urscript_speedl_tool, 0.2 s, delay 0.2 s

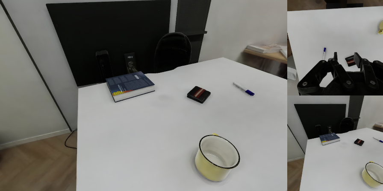R 430 -7 367, 14 99 3, -93 14 -35, 47. Camera 410, -2 58 81, 100 4 0

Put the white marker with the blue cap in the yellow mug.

speedl(in_tool([-0.055, -0.038, 0.067, -0.02, 0.01, 0.02]), a=5)
rq_move(121)
